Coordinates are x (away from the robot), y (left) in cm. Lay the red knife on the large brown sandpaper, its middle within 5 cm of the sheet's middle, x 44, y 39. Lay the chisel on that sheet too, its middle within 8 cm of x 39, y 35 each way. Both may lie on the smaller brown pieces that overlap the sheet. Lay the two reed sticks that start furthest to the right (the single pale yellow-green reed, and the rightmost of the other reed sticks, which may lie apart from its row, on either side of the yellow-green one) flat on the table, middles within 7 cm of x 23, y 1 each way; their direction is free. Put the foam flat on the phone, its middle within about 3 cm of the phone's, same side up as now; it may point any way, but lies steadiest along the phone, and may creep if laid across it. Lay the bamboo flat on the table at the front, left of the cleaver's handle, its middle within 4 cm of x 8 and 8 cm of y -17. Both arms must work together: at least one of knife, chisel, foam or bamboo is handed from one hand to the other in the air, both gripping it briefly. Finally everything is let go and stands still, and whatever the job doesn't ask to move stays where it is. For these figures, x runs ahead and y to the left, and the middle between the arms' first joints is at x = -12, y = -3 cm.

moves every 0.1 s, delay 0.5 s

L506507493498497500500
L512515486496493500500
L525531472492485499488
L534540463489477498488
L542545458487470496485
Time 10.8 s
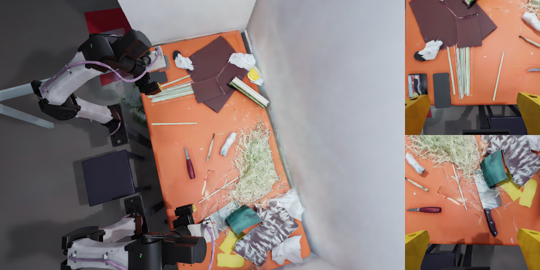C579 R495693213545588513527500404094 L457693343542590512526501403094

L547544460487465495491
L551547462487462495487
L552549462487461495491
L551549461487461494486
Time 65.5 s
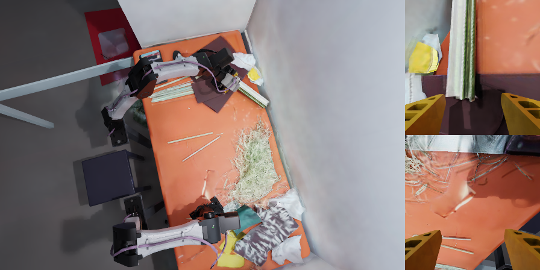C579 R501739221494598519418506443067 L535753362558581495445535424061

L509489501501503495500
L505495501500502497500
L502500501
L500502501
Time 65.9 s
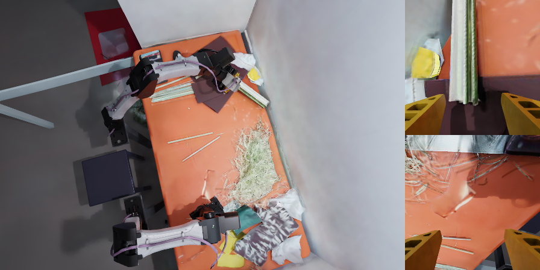C579 R501739221494598519418506443067 L536753362559580493443536426061

L500501502
L500499502
L500499502
hold
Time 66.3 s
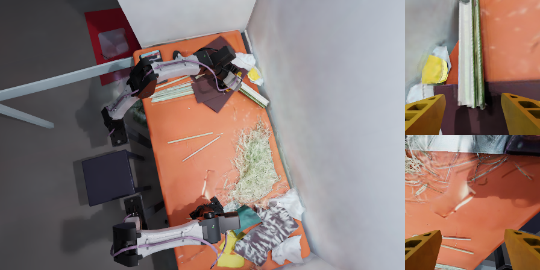C579 R501739221494598519418506443067 L538750362562578492442539428061

hold
hold
hold
L503503500
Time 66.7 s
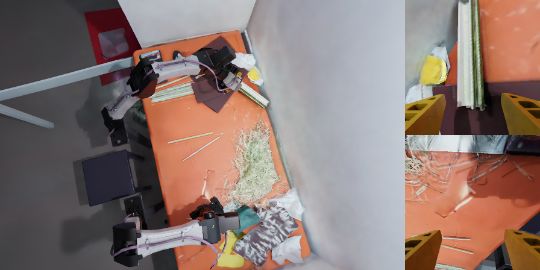C579 R501739221494598519418506443067 L538750362562578492442539428061

L506507500
L512515499
L517522497
L521527495
L522529494
L521525492
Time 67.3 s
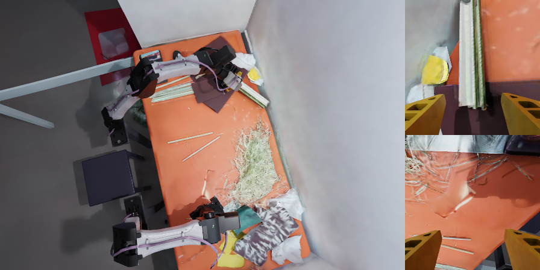C579 R501739221494598519418506443067 L538750362563577492443539428061

L519521492
L514514495
L509510496
L504508497500497502500
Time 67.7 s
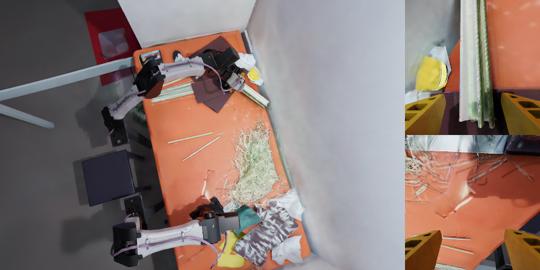C579 R501739221494598519418506443067 L544757364563577492442539428061

L502507496500498503500
L500507496500498503500
L499506495500498503500
L497506495500498503500
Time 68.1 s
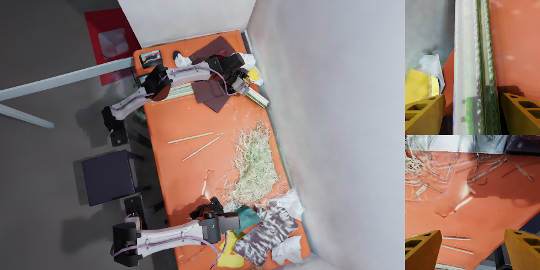C579 R501739221494598519418506443067 L550764362564576491442540429061

L497506495500498503500
L497506495500498503500
L497506495500498503500
L497505495500499503500
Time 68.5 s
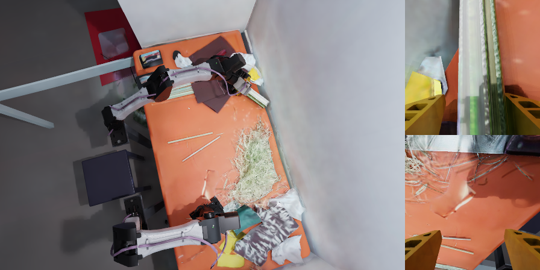C579 R501739221494598519418506443067 L552764363565576492443541429061

L497503497
L497503497
L497503498
L497503498
L497503498
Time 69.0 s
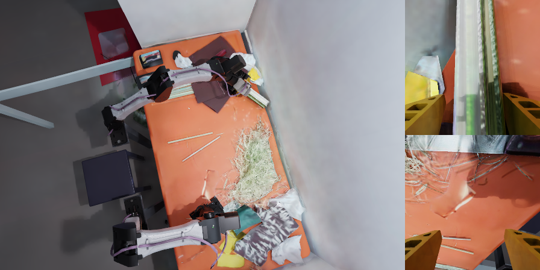C579 R501739221494598519418506443067 L552765362564576493443541428061

L497503498
L497503498
L497503498
L497503498
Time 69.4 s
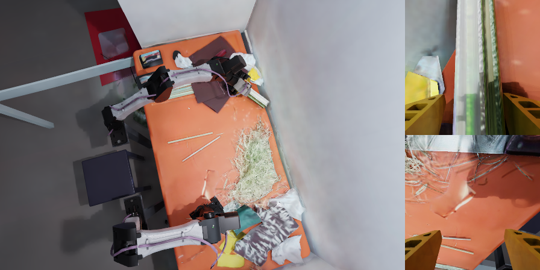C579 R501739221494598519418506443067 L552765362564577493444541428061

L497503498
L497505498499501501493
L498506499499501501493
L499505500499500501460
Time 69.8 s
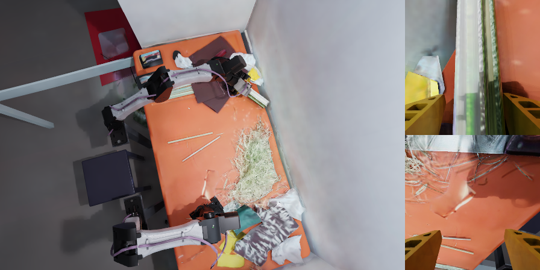C579 R501739221494598519418506443067 L552765362564577494444541428061

L499504501499500501460
L502502503500500499460
L502502503500500499460
L502502503500500499460
L502502503
L502502503
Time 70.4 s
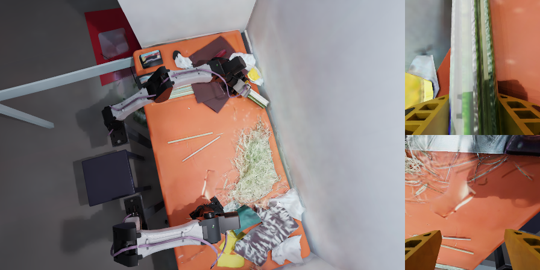C579 R501739221494598519418506443067 L551766361562578493443539428043

L502502503
L501496502
L500489501
L492473499
L485456497
L481449495
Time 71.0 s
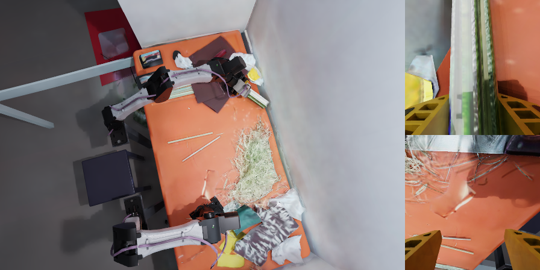C579 R501739221494598519418506443067 L551766361562578493443539428043

L483442496
L495445500503500493490
L503448503504500491490
L507454505504500490490
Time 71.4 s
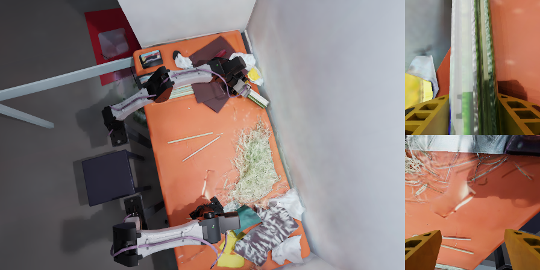C579 R501739221494598519418506443067 L550766360561579492442538428043

L507458505504500491490
L508458505504500490490
L508457505504500490490
L509459505503500490490
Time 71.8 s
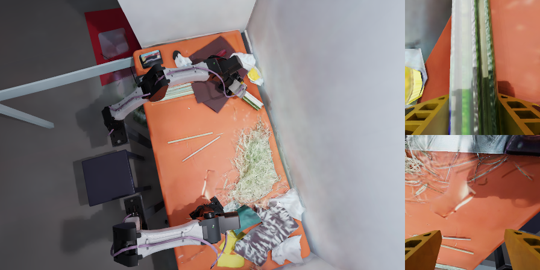C579 R501739221494598519418506443067 L543762358556582490440532427043

L510464505503500491490
L508476504502500493490
L505489503501500496490
L503497502
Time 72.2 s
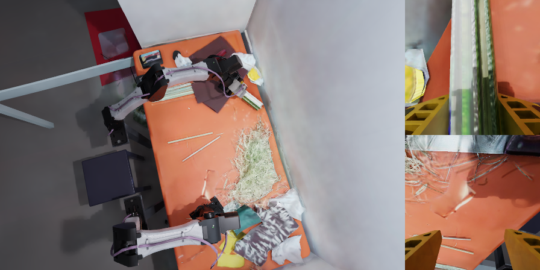C579 R501739221494598519418506443067 L543761358556583490440532427043

L501500502
hold
hold
hold
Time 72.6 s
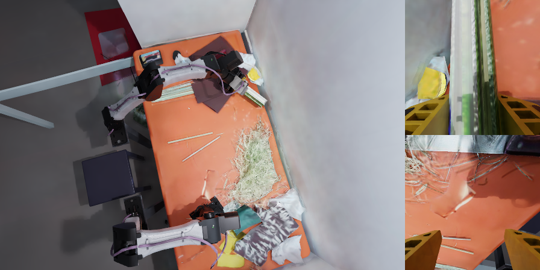C579 R501739221494598519418506443067 L545752358562578492442538428043

hold
hold
hold
hold
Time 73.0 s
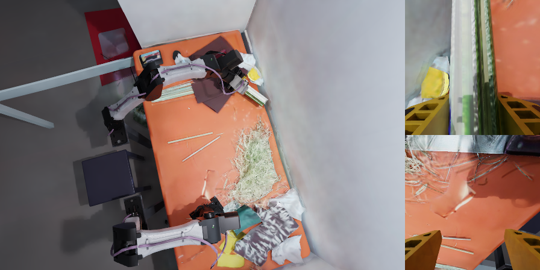C579 R501739221494598519418506443067 L545751359562578493443539428043

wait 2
L500502499
L500502499
R502500505501501500500 L497502495500501501490
R503499510501503501500 L493501490500503501490
R507497524502506502500 L484501477500506502490
R511496537502509502500 L475498465499510502490
R514493552504513503500 L466491449499515501490
R515492558504516505500 L463484436499519499490
R516491560504519506500 L458483427499521497490
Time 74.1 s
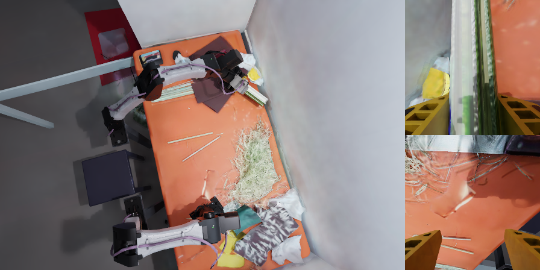C579 R501739221494598519418506444067 L545751359563577492443540428043

R515491560504520507500 L456485425499522497490
R510492555504520508500 L454490426498523497490
R508493550503519508500 L453493428498523497490
R505495537502516507500 L452495429497522497490
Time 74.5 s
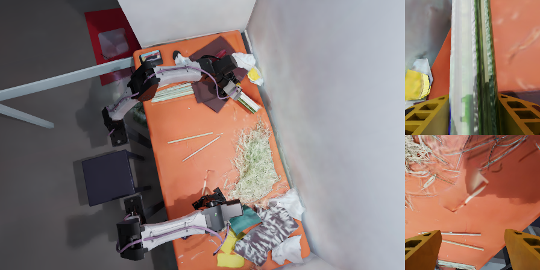C579 R504738232494598521414505449067 L536753350558580486435535433043

R502497526501512506500 L451496430497521497490
R499498513501508505500 L458496439496519497490
R498498506500505504500 L464497448496516497490
R498499504500503503500 L474500464497511498490
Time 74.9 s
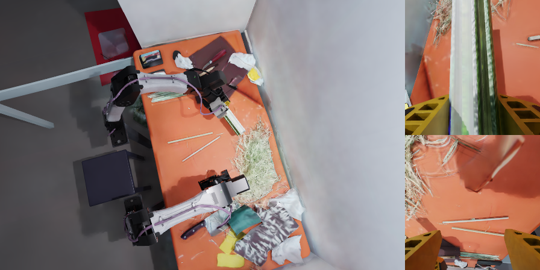C579 R510736251494596526408504462067 L522748326555579472422536449043

R498499504500502502500 L478504475498508499490
R498500503 L485505486499504501490
R498500503 L489506492499502502490
R498500503 L491506495
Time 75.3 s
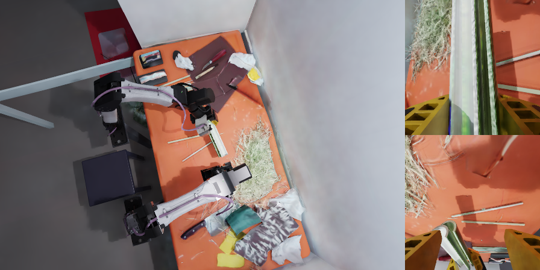C579 R512735259493596528404501472067 L508745305550576458414538466043

R499500503 L491506496
R499500502 L490507495499501503490
L490507495499501503490
L491506496
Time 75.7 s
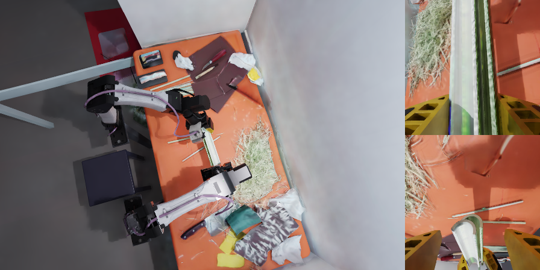C579 R511735259493596528403500474067 L504744298550574454413541472043

L494503497
L497501499
L498500500
hold
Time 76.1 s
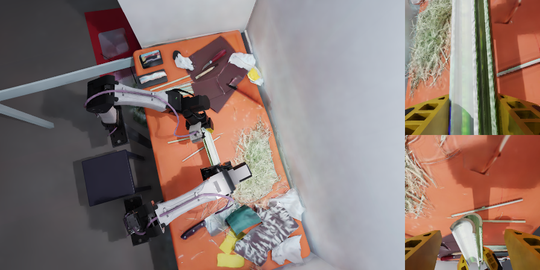C579 R511735260492595529403499474067 L503744297549574454413541472043

L498501500
L499502500
hold
hold
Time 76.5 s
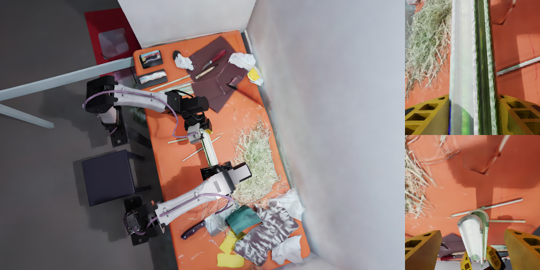C579 R511735260492595529403499474067 L502745297548574453412540473043

hold
R498504507
R496509514
R493516525
R491523532
R491526534500501501496
R493525534
R497518527500503500492
R498512521500503499494
R501507511499503499490
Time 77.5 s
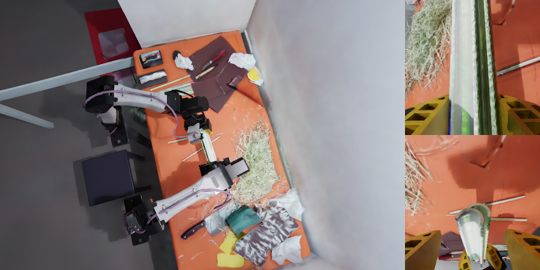C579 R509736265492595529404500473067 L502745297548574453412539473043

R503504505500503499493
R504504501499502499460
R504503501500502499460
R503503500499501499460
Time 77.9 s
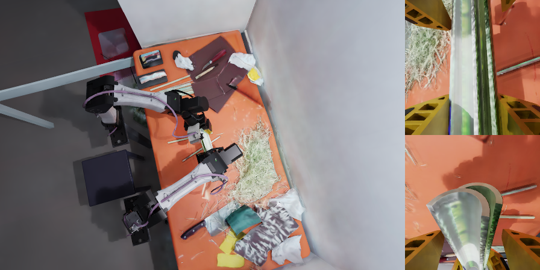C579 R505742276490595529404498472061 L502745297548574453412539472043

R503503500499501499460
R503503500500501499460
R503503500
R503503500
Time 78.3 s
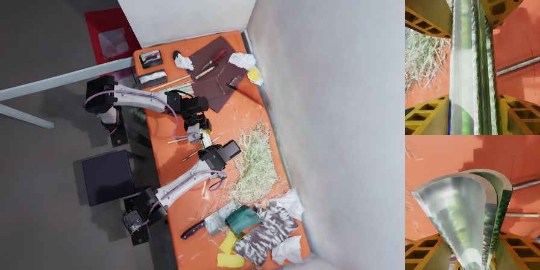C579 R505743278490595529404498473041 L502745296548574452412539472043

R502503500
R502503500
R502503500
R502503499
R501502499
R501502499
R501502499
R501501499
R501501498
R501501498
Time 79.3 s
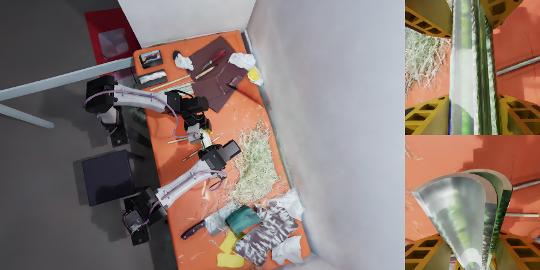C579 R505743278490595529404498473041 L502745297548574453412539473043

R501501498
R501500499
R501500499
hold
L500499499499500500530
L500498499499500500530
L500499500499500500527
R496495501501497501490 L500499501
R494493501502496502490 L496494506
R494493502503496502490 L492488510
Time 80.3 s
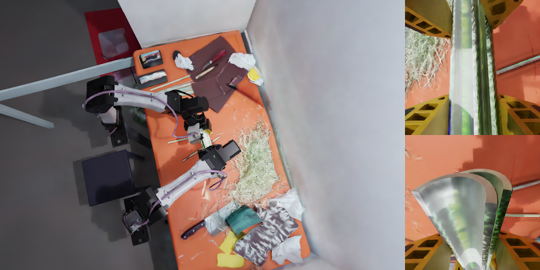C579 R505744278490595529404498473041 L502745297548574453412539473044

R488495493502496501490 L482478519503498501500
R483498487503497500490 L473468528503495503500
R468503467502497500490 L463471535505485509500
R462501455504498497490 L456480536507476516500
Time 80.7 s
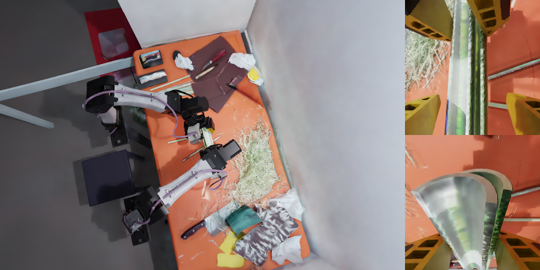C579 R507746277493596527403499478041 L501745296547573452412538471072

R460499446506499495490 L451493537508467521500
R462501446507498493490 L447503541509460525500
R462505448506498493490 L445508545509455524500
R461509449506497493490 L446507547510452522500
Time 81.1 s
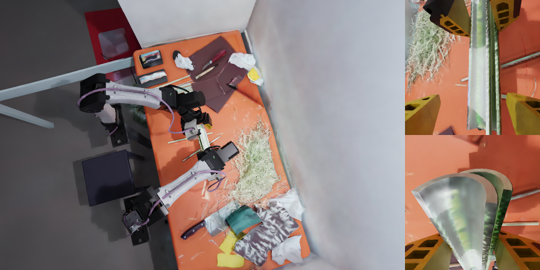C579 R502749274488596524403494476041 L497738301549574454413537468072

R462512451505496494490 L453507542510459517500
R464514453505496494490 L462506536509466513500
R475519467504495495490 L474507527507477510500
R483523479504495495490 L482508520506485507500
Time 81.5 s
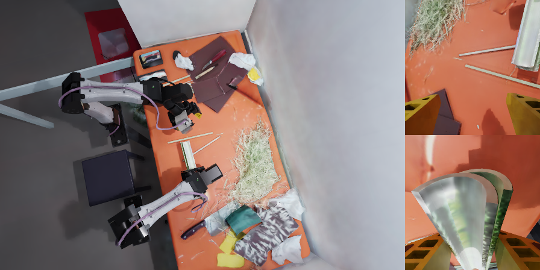C579 R485753253487596524403492477041 L486731309549582471421528446072

R495524493504495495490 L487506515505491505500
R502523500504496495490 L490505512505495504500
R507516504504497495490 L491504510505496503500
R507511504503498496490 L492503510505497503500
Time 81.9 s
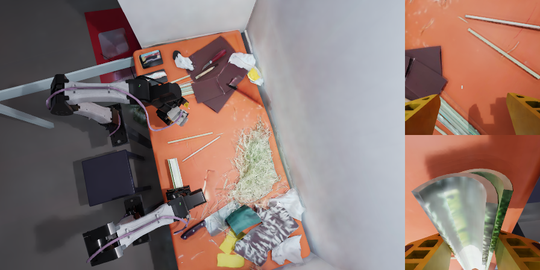C579 R470758235489596526402494479041 L475730318545589493442523422072

R505506503502498497490 L493502508504498502500
R504506502502498497490 L495501505502499502500
R503506502502498497524 L497501503
R503506502502498497524
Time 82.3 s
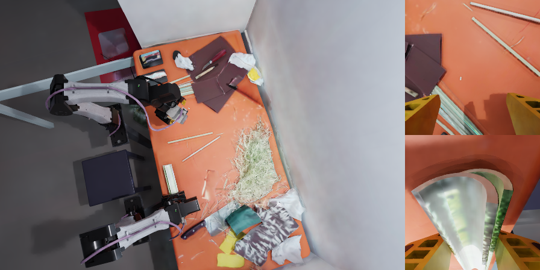C579 R466766230489596526403495476041 L473732320542591497447522418072

R503506502501498497521
R501503501
hold
hold
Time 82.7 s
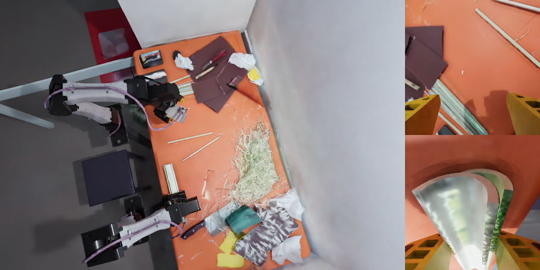C579 R466767231489596527403496475041 L471732323540592501449524417072

R498501499
hold
hold
hold
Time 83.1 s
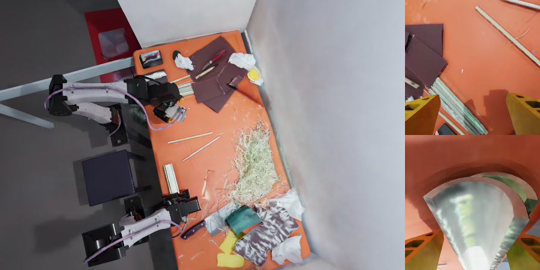C579 R468768231492596528403500474063 L471732323540592502449523417072

R499493500
R499487500
R499469499
R503452499
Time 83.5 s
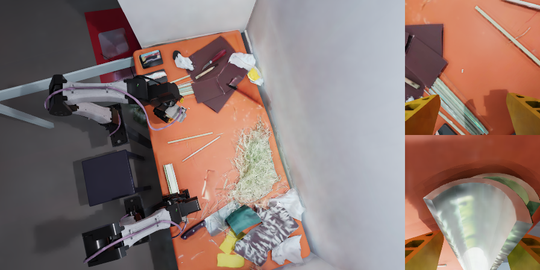C579 R468769231492596528404500474063 L471732323540592502449524417072

R507438493
R504434485
R498447481499500503500
R493459481499499505500
R489477488499498505500
R490486493500498503500
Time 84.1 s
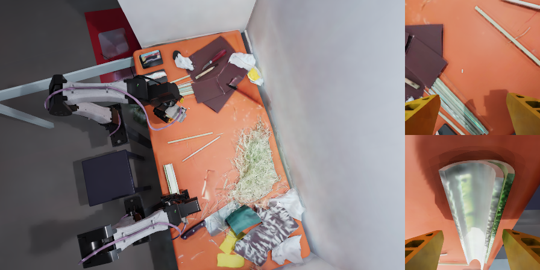C579 R468760231493596529404501473063 L471732323540592501449524417072

R493491498
R498492499
R500492500
R501492500
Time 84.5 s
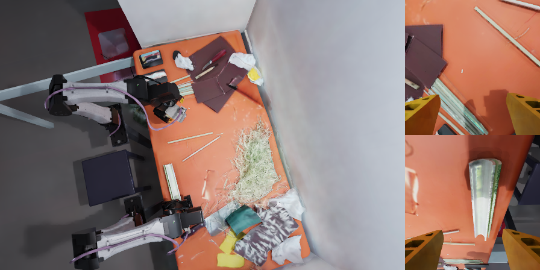C579 R471745226494596529403501475063 L471732323540592501449523417072

R502492500
R502494500
R502497500
hold
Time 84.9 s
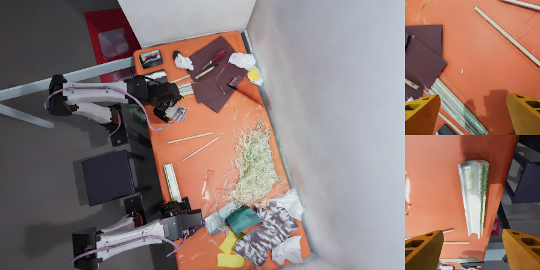C579 R469744225490595528404497474063 L471732323540592501449523417072

hold
hold
hold
hold
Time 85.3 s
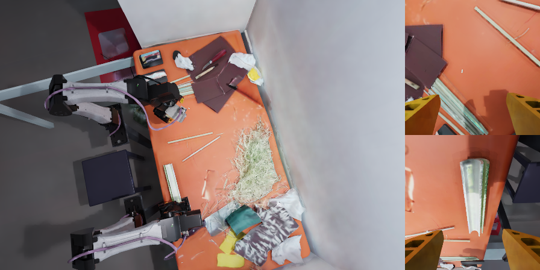C579 R469742225491595529404499474063 L471732323540592501449523417072

hold
hold
hold
hold
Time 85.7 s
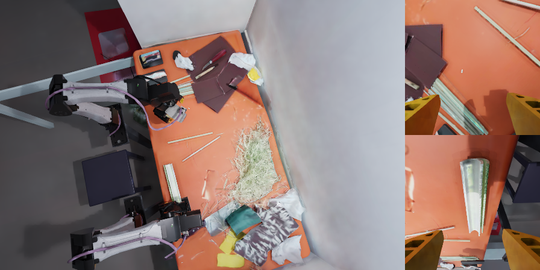C579 R469742225491595529404499474063 L471732323540592501449523417072

hold
hold
hold
hold
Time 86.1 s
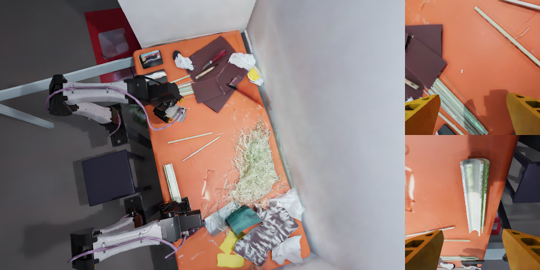C579 R469742225492595529404499474063 L471732323540592501449523417072

done
